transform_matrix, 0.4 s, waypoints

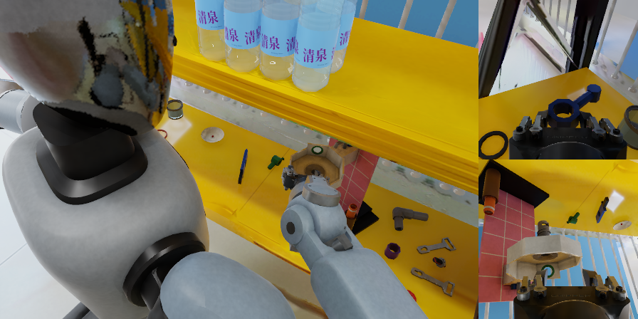R 414 19 289, 61 62 -50, -67 74 10, 55. L 287 730 71, 25 79 -56, 97 -24 10, 46. Camera -61 -361 924, 42 56 -71, 80 -60 0
right matrix: -0.432 -0.668 0.606 0.414 -0.272 0.737 0.619 0.019 -0.860 0.103 -0.500 0.289; gripper: 0.055
left matrix: 0.056 0.966 0.253 0.287 0.563 -0.239 0.791 0.730 0.825 0.098 -0.557 0.071; gripper: 0.046

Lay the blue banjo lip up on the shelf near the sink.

right matrix: -0.644 -0.605 0.468 0.354 0.002 0.611 0.792 0.083 -0.765 0.511 -0.392 0.247; gripper: 0.042
left matrix: -0.114 0.898 0.425 0.302 0.838 -0.143 0.527 0.590 0.534 0.416 -0.736 0.105; gripper: 0.036
